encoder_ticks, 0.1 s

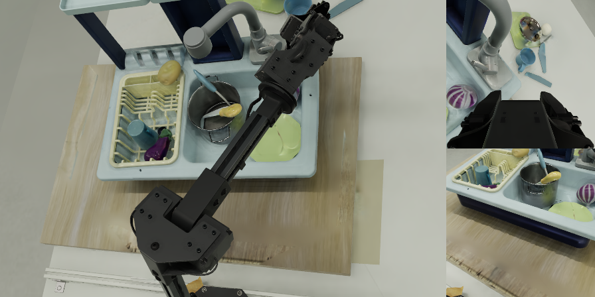R joints -29 18 -14 36 57 -99, 434 -146 193, 66 20 -73, 68 -58 45, 46. Camera -2 -252 814, 35 30 -88, 11 -95 -28
1722,2257,1894,2457,2701,926,46

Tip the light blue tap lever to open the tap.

1668,2285,1828,2458,2754,918,50
